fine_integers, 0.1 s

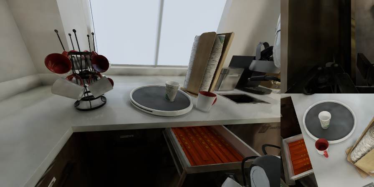R 211 128 -126, 30 -60 -74, -70 40 -60, 32. Camera 271 494 326, 74 -53 -41, -57 -82 3
21052,12754,-12637,-13080,26234,-11256,3190

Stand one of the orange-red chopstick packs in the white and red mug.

20849,13775,-10484,-12957,26293,-11192,3149
